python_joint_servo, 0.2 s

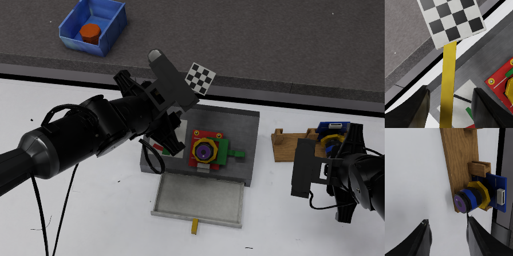R joints 12 100 -63 -16 24 -64, 429 -233 112, 58 1 -82, 82 2 58, 31. L joints -31 105 -77 26 19 -7, 459 76 185, 73 -23 -64, -57 -72 -40, 38. Camera 18 -46 758, 57 10 -81, 18 -98 0
right.servo_j([0.201, 1.741, -1.102, -0.276, 0.417, -1.117])
right.gripper.move(0.031)
left.servo_j([-0.539, 1.834, -1.339, 0.454, 0.330, -0.115])
left.gripper.move(0.038)

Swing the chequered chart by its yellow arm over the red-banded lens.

right.gripper.move(0.030)
left.servo_j([-0.538, 1.845, -1.358, 0.472, 0.328, -0.138])
left.gripper.move(0.035)
